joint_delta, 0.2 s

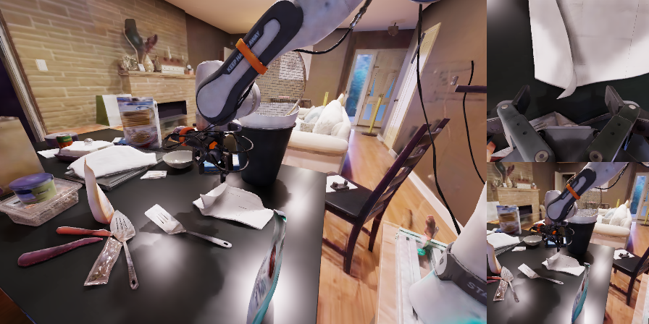R joints -3 24 7 -114 -6 140 93, 621 40 122, 3 -1 -100, -99 -11 -3, 89. Camera 213 420 431, 54 -74 -41, -79 -61 4

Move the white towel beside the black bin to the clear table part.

R492406511428530460481499
